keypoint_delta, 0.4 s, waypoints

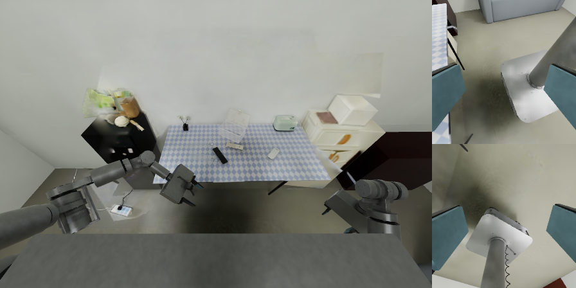R 504 681 185, 0 100 -1, 56 -1 -83, 82. L -98 678 298, 72 65 -26, -33 -1 -94, 82. Base. Camera 899, 0 73 68, 100 1 0

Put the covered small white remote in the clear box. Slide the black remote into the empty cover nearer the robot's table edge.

R499499501501501500501500500 L512497504491501495502498491 B500500500
